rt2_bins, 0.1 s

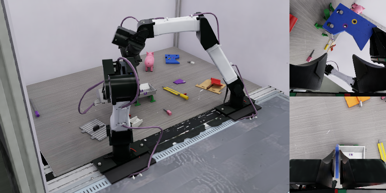R 345 59 163, 73 -11 -67, -17 -99 -2, 8. L 236 95 113, 62 -65 -44, 52 -7 85, 65. Camera -726 720 745, 71 -50 -50, -58 -82 0

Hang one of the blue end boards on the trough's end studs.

0 128 128 128 128 128 128 255 128 128 128 128 128 128 69
